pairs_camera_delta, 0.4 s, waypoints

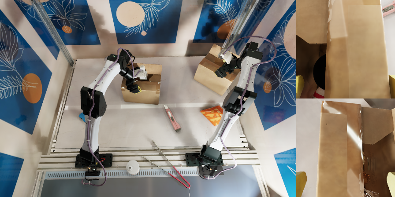R 439 -194 1029, -38 -4 92, 64 -74 23, 92. L -43 -87 1011, 62 44 65, -10 86 -50, 92. Camera 998, -1 -50 -87

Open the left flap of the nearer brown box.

R: position x=-18 y=+13 z=+49 rotation rx=-6.2 ry=-7.9 rz=+4.2 grip=+1 | L: position x=+19 y=+26 z=+9 rotation rx=-2.4 ry=+1.4 rz=-0.5 grip=+1
